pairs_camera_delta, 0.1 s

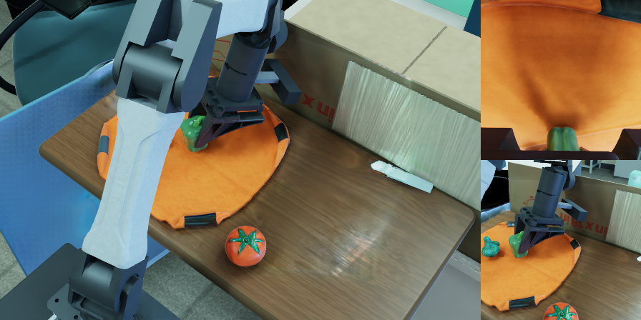R -77 -45 985, -30 71 64, 40 70 -59, 35. Camera 759, 0 -64 -77

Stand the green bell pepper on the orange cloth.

position x=+0 y=+0 z=+0 grip=+33
